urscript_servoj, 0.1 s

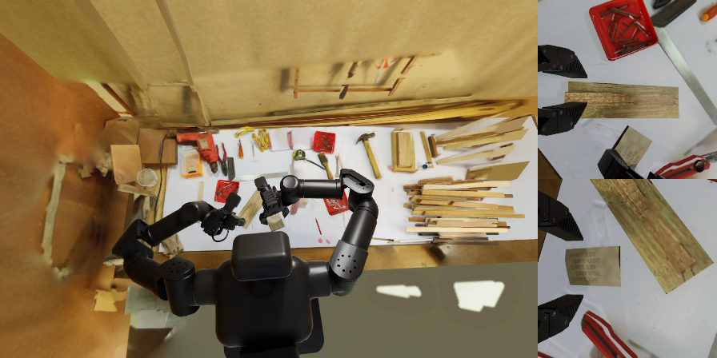R joints -68 -37 93 -114 -163 27 -84, 241 -68 43, -24 -6 -97, 30 -95 -2, 82. L joints -36 56 -53 -135 137 60 84, 258 105 74, 18 -15 -97, -61 -79 1, 38. Camera 63 -32 1254, 30 -2 -95, -9 -100 -1
servoj([-1.1935, -0.6492, 1.6205, -1.9898, -2.8491, 0.4679, -1.4714]) # right
rq_move(61) # right
servoj([-0.6318, 0.9724, -0.9246, -2.3621, 2.3865, 1.0459, 1.4622]) # left
rq_move(166) # left

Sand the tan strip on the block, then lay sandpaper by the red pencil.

servoj([-1.2395, -0.6142, 1.6829, -1.9453, -2.8702, 0.4748, -1.4395]) # right
rq_move(64) # right
servoj([-0.6990, 0.9710, -1.0111, -2.3644, 2.3772, 1.0143, 1.4577]) # left
rq_move(165) # left
